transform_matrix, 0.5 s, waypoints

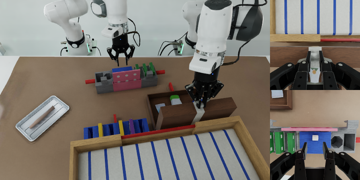R 361 -72 167, 25 4 -97, 17 -99 0, 41. L 683 235 275, 34 6 -94, 16 -99 -1, 19. Camera 1060 -13 860, -60 1 -80, 1 100 0
right matrix: 0.952 0.172 0.253 0.361 0.167 -0.985 0.044 -0.072 0.257 0.001 -0.966 0.167; gripper: 0.041
left matrix: 0.929 0.156 0.336 0.683 0.144 -0.988 0.059 0.235 0.341 -0.007 -0.940 0.275; gripper: 0.019

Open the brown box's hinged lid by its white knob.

right matrix: 0.951 0.170 0.256 0.363 0.165 -0.985 0.042 -0.073 0.260 0.002 -0.966 0.160; gripper: 0.040
left matrix: 0.929 0.155 0.335 0.682 0.143 -0.988 0.060 0.235 0.341 -0.008 -0.940 0.276; gripper: 0.038
